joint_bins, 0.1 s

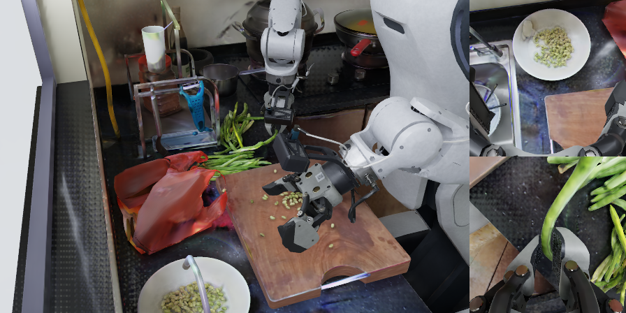R joints -17 -21 -11 -127 -30 6 64, 255 -221 72, 6 10 -99, 87 -50 0, 11. L joints 90 -85 -94 -126 79 -7 -63, 458 251 218, 81 -10 -57, -13 -99 -1, 121. Camera 682 762 715, -25 -79 -56, -95 30 0

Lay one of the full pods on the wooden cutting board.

126 109 131 129 132 157 136 14 128 128 128 128 128 128 128 255
